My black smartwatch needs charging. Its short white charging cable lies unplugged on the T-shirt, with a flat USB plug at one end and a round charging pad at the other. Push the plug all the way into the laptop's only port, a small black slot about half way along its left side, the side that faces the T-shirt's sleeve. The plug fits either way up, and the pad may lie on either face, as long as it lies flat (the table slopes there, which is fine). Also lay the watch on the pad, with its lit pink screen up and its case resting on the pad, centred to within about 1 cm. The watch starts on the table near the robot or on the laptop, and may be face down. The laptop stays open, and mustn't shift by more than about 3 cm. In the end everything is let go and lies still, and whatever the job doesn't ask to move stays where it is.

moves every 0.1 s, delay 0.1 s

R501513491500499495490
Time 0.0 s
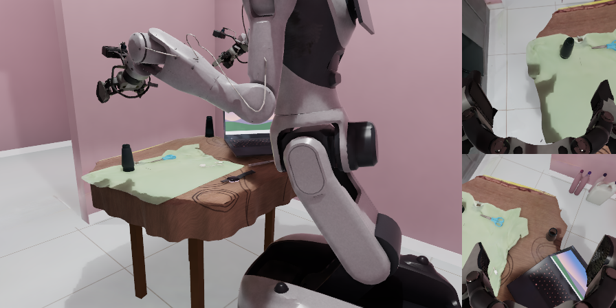C517 R482510636424558529534498594121e593518627 L410534509441557557571503571121e517531464

R501525482500497489490
R500527481500496489493e495484517
R500525482500497489488e494481520
R502529483501497487489
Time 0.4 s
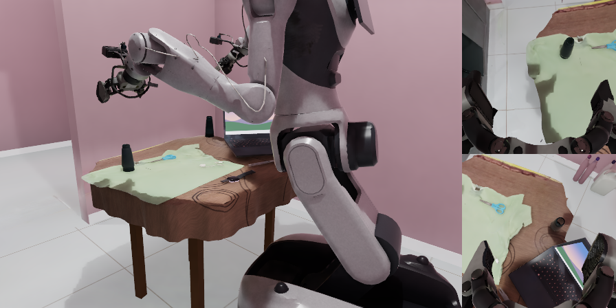C517 R483520628432569525530494595108e590516630 L410534509441557557571503571121e517531464

R501525483501497489493
R500526481500497489488e486486514
R500528478499496488489e483474523
R501525484501496489493
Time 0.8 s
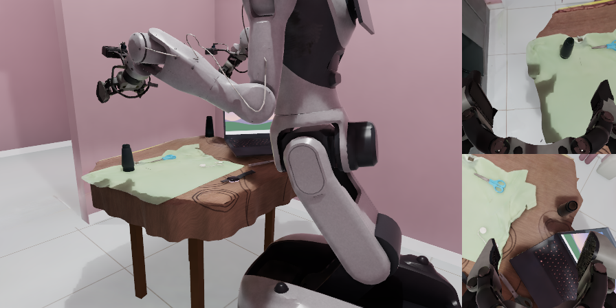C517 R483532619444580521523491597092e585510635 L410534509441557557571503571121e517531464

R500524486502497489488
R501528481500497487489e473474516
R501525484501497489493
R499523487502497490489
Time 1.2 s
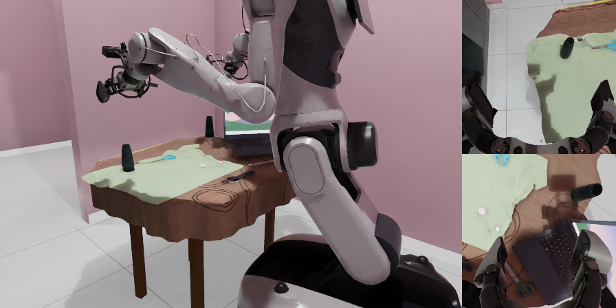C517 R484542613456588520517487598081e576502641 L410534509441557557571503571121e517531464

R500528481500497488489e470485503
R500527482500497489493
R498526483501496490489
R500530481500496489490e472497493
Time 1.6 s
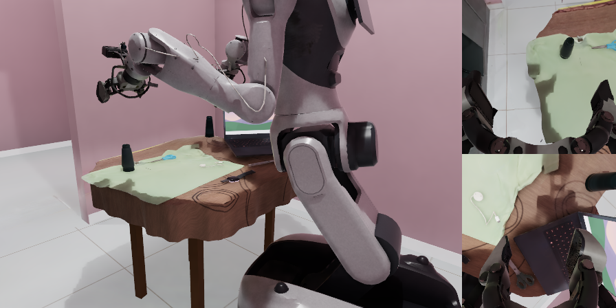C517 R484553606470594518511485598067e566498640 L410534509441557557571503571121e517531464

R500530481500497489493
R499530482501497490489
R500531480500497489490
R502532480500497489493e473500486
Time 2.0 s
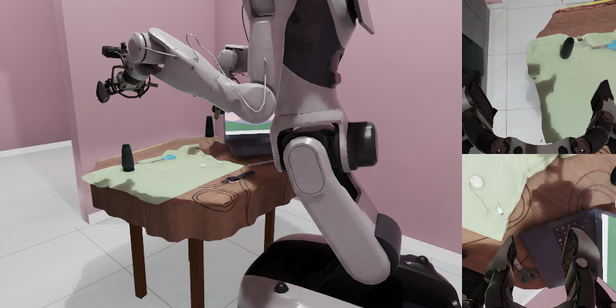C517 R485566599484597517505483599053e556499636 L410534509441557557571503571121e517531464

R501531481500497489489e472499485
R500531482500496489490
R499531482500496490494
R501532480500497490489
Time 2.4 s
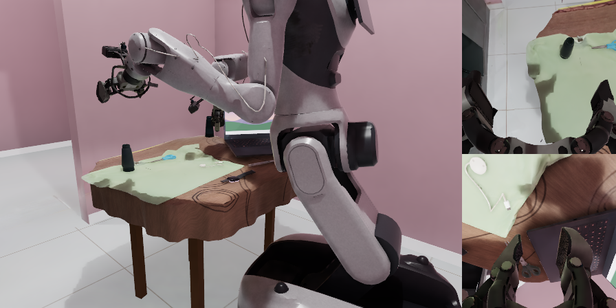C517 R485578592498599517498483599043e546500629 L410534509441557557571503571121e517531464

R502533478500497489489e473503474
R502530480500497489493e473499474
R498517490501498494500
R498514491500498496490
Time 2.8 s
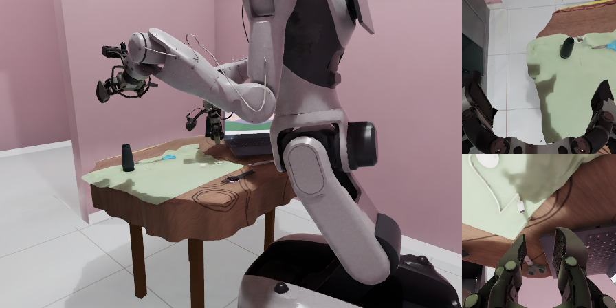C517 R486589585511598517492484598032e537502620 L410534509441557557571503571121e517531464

R500515490500498495490
R502516489500499494493e484495483
R502513491500499495500e484492486
R497508498501498498500
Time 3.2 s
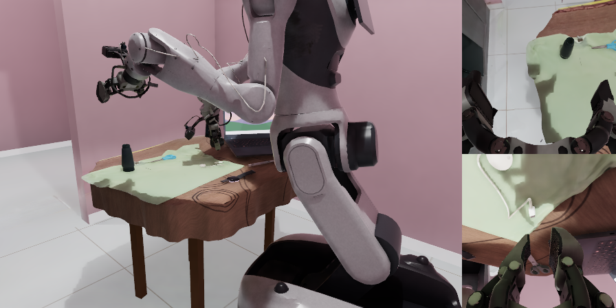C517 R486595582518597516490486598023e533502614 L410534509441557557571503571121e517531464

R498507497500499498500
R500507495
R502507495500499498500e491494491
R502506495500499497500e489492491
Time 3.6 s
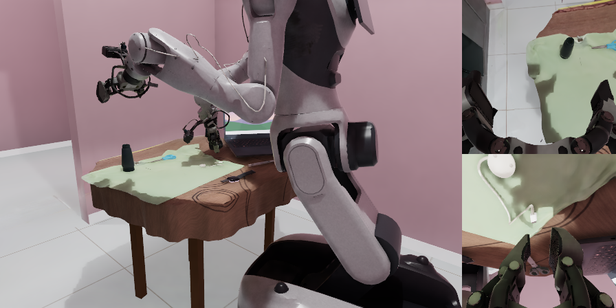C517 R487598580520597515489487599023e530502611 L410534509441557557571503571121e517531464

R498504499
R498503498
R500503498
R501502499e496497497
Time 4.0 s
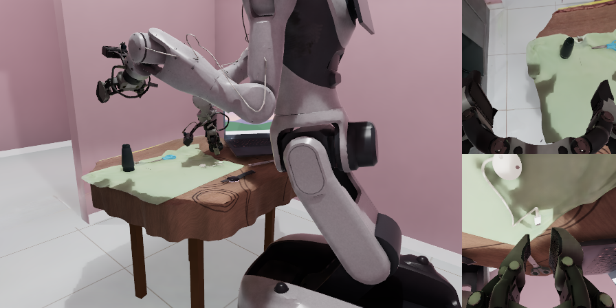C517 R486599580521596517488486598023e528500609 L410534509441557557571503571121e517531464

Re497497497
R498499501
hold
hold
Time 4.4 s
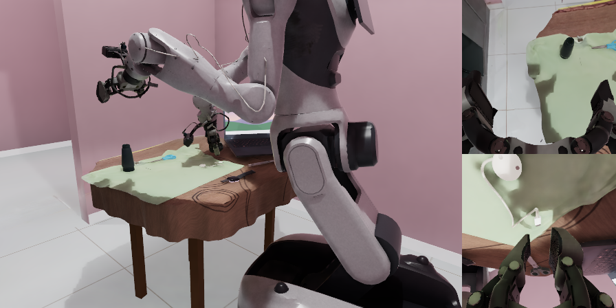C517 R486599580521596517488486598023e528500609 L410534509441557557571503571121e517531464

hold
hold
hold
hold
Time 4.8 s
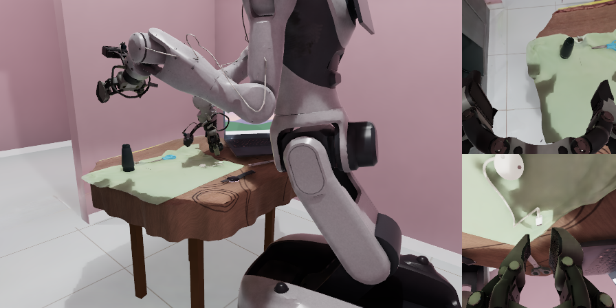C517 R486599579521596516488486598023e528500608 L410534509441557557571503571121e517531464

hold
R502508502500499499500
R503515503
R505517502
R505514501
R503509501
